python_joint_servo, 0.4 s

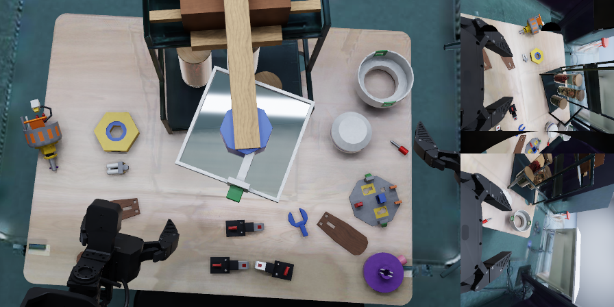R joints 15 -10 -18 -118 4 43 36, 476 -333 164, 78 22 -59, 27 -96 0, 108. L joints 44 8 7 -157 4 74 -10, 257 222 152, 54 -11 -84, -16 -99 3, 108. Camera 167 53 1206, 20 1 -98, 6 -100 0
right.servo_j([0.254, -0.168, -0.318, -2.066, 0.065, 0.750, 0.628])
right.gripper.move(0.108)
left.servo_j([0.760, 0.148, 0.123, -2.744, 0.066, 1.296, -0.180])
left.gripper.move(0.108)

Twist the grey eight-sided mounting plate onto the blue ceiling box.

left.servo_j([0.742, 0.205, 0.003, -2.692, 0.053, 1.223, -0.154])
left.gripper.move(0.094)
